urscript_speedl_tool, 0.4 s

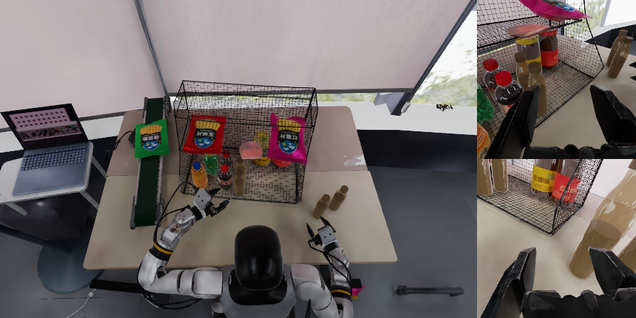R 280 1053 405, -33 23 91, 89 -23 38, 52. L -65 911 450, 74 17 65, 66 -1 -75, 50. Camera 1129, -1 83 55, 100 1 0

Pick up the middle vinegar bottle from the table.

speedl(in_tool([-0.033, 0.133, -0.005, -0.18, 0.05, 0.33]), a=5) # right
rq_move(74) # right
speedl(in_tool([0.000, 0.000, 0.000, 0.00, 0.00, 0.00]), a=5) # left
rq_move(100) # left
